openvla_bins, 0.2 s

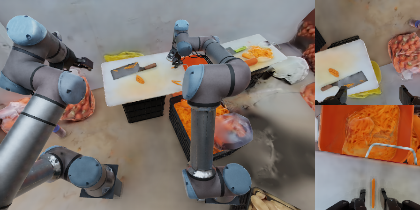R 121 -276 1173, -3 48 87, 39 81 -43, 28. L -335 -159 731, 0 9 100, -100 -6 0, 88. Camera 1310, 1 -54 -84

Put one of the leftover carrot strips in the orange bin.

128 128 128 128 128 128 81 128 128 128 128 128 128 255
